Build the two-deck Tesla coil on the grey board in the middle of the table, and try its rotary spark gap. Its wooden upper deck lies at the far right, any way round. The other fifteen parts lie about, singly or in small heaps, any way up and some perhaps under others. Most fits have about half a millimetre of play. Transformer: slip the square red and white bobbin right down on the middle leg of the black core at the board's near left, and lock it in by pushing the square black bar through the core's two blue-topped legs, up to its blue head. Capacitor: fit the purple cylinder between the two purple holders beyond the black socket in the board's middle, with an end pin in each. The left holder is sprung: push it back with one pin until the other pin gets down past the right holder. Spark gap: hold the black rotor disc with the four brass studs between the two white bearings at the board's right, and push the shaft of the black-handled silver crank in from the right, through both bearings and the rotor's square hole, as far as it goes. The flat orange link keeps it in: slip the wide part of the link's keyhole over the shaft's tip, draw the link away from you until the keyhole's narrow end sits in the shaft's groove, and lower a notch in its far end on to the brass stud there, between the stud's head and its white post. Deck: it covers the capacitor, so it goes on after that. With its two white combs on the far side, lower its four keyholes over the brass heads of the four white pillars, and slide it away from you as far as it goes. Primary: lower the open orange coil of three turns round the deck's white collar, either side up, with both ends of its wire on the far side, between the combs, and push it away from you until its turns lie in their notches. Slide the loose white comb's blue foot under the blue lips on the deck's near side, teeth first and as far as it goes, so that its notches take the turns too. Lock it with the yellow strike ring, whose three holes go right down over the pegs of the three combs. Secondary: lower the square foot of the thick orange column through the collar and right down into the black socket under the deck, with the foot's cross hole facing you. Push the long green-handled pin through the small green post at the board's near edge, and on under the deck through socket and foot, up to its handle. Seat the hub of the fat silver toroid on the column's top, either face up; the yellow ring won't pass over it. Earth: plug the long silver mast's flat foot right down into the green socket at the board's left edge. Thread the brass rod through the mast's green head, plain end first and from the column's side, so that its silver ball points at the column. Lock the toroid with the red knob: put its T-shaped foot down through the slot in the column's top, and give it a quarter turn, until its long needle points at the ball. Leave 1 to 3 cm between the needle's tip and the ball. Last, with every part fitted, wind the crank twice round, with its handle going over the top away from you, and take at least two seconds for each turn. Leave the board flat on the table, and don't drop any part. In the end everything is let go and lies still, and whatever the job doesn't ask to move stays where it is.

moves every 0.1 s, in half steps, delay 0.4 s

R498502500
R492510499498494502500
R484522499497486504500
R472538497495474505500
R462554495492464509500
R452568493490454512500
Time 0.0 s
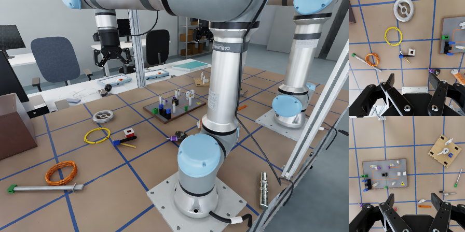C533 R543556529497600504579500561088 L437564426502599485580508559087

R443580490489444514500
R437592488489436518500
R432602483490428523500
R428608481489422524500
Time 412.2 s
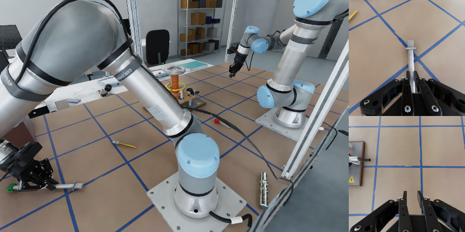C533 R602608548483597520576500565029 L388640347550587501503500400014

L498484502
L498490502
L498494502
hold
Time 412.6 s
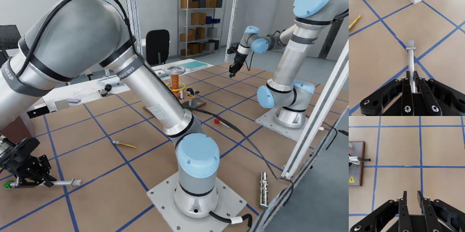C533 R602608548483597520576500565029 L388636346550587501503500400014

hold
hold
hold
hold
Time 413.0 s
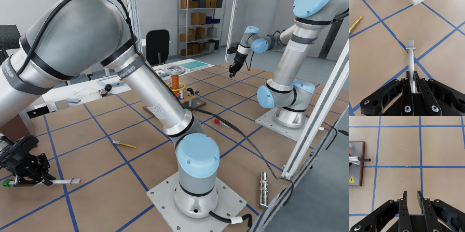C533 R602608548483597520576500565029 L388634346550587501503500400014

L503498507500502502490
L511490526497506508490
L528478558495514517490
L548464594493522529490
L572452627492530541490
L598442652495536552490
L628436668495542560490
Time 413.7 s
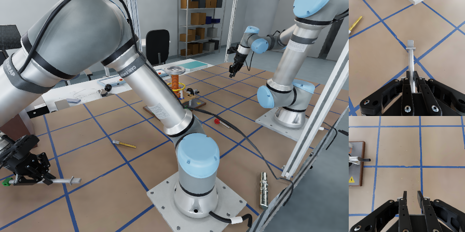C533 R602608548483597520576500565029 L388634349548588500501499400014

L654436672498546567490
L677440667501548571490
L692448653505548572490
L697456634510546569490
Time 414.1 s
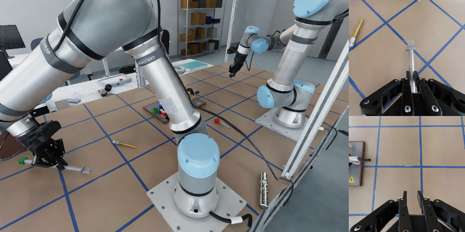C533 R602608548483597520576500565029 L397627364531595492489496401014

L691466610513542563490
L676476585514536557490
L649484562514530547490
L612492541510522534490
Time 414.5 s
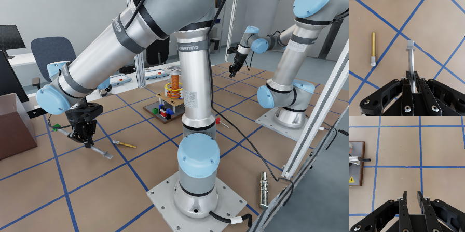C533 R602608548483597520576500565029 L418620385500599490471490405014

L575496524506514521490
L543500512504508513490
L522500504501504506490
L510502502
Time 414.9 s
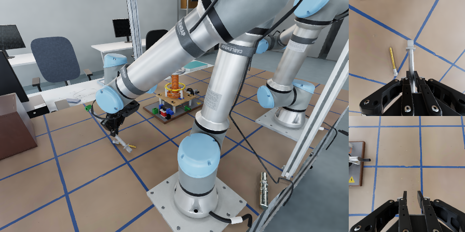C533 R602608548483597520576500565029 L438617395476597497460487409014

L506502499
hold
hold
L499500504500500500490
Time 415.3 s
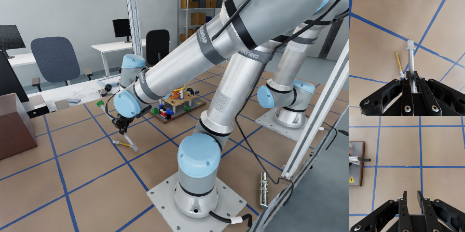C533 R602608548483597520576500565029 L443617397471596499457486410014

L491496519503504505490
L482492541506508511490
L473486572509512518490
L468480606514518525490
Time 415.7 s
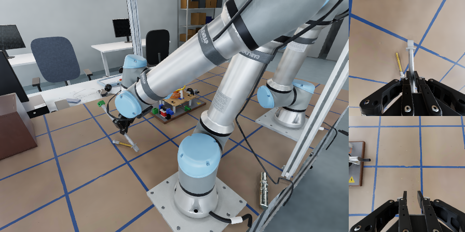C533 R602608548483597520576500565029 L444617397471596499457486411014

L467476636517522531490
L474470664522526537490
L486466689527530540490
L505462708531532542490
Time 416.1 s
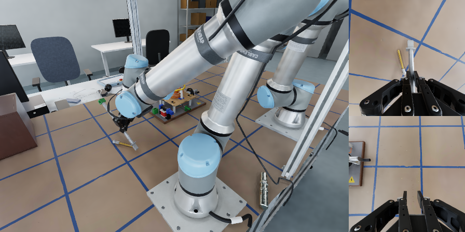C533 R602608548483597520576500565029 L442616402466594503455486412014

L526458722537534543490
L550456727541536542490
L575456723544536538490
L595456713546536535490
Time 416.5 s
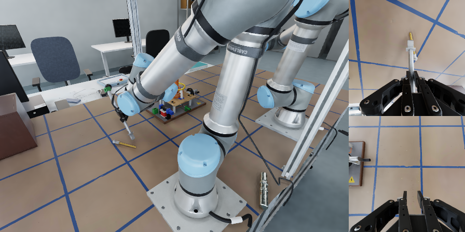C533 R602608548483597520576500565029 L439612422453587516447487416014

L612458697545534531490
L623462675546532527490
L625466651543530522490
L618470623538526517490
